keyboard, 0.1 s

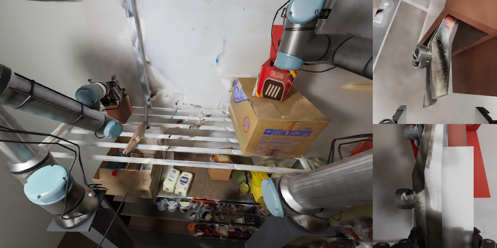R 460 65 732, 54 14 83, -84 0 55, 66. L -458 397 825, -19 30 94, -94 22 -26, 87. Camera 679, -1 65 76, 100 1 0

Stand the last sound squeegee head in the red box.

R> f4 x41
